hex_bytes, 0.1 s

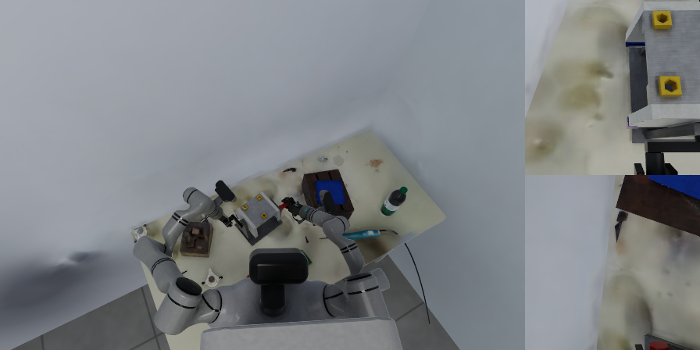R 124 1170 610, -48 64 60, 40 77 -50, 26. L -128 1174 530, 24 95 19, 63 -1 -78, 26. Camera 1287, 1 84 54, 100 -2 0

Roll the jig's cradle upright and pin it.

8007FA7FF8057FF7F5FFF800800800800800800FFF
